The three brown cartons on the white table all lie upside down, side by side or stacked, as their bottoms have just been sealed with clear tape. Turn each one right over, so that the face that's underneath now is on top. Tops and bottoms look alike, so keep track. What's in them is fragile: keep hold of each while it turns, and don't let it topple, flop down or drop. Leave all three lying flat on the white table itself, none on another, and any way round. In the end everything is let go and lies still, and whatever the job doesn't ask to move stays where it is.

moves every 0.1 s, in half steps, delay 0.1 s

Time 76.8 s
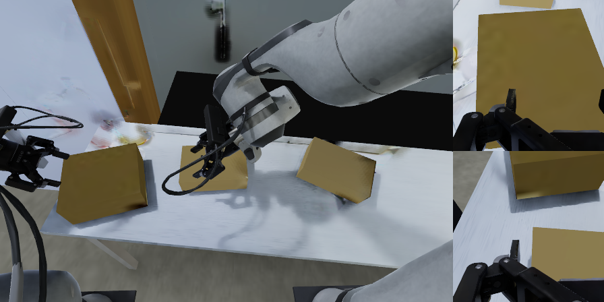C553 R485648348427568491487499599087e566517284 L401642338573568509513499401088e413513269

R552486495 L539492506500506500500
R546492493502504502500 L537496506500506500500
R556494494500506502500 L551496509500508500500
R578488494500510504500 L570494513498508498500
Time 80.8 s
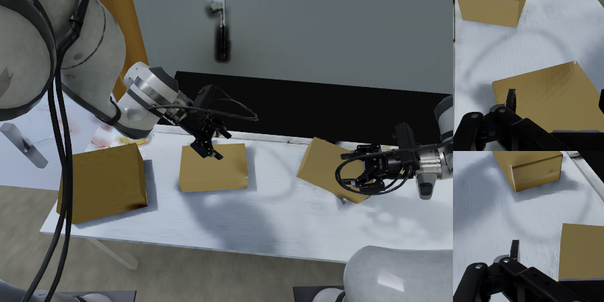C553 R594643344422557527532499595087e593513270 L514647363575561475468500405088e443525295

R538502498 L550510513
R532504501500502502500 L542508514500504500500
R540506502500504502500 L550504513500506498500
R556506498500508504500 L574508515500508498500
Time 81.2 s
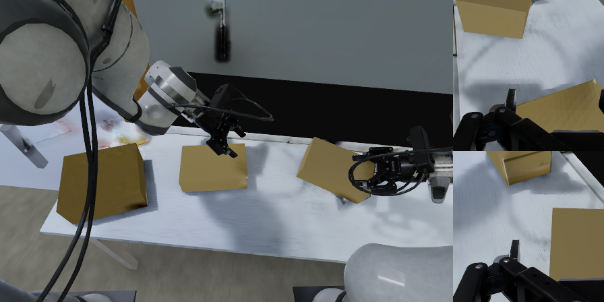C553 R603644344422556530535499594087e597514274 L526648366574560471465499407088e447530299

R536504496 L550510513
R532506501502504502500 L544506514500504502500
R537508504502504500500 L552504513500506500500
R553510503502508502500 L574508515500508500500
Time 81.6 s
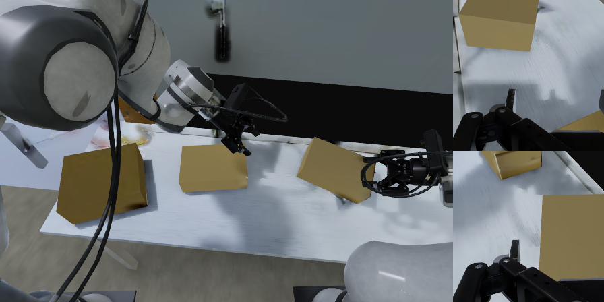C553 R612646344423555533539499592087e601516277 L538649368574560468461500408088e452535303

R534504500 L549510511
R530506503502504504500 L544506514500504502500
R535510504500504502500 L552502515500506500500
R547512503500508504500 L574508516498508500500
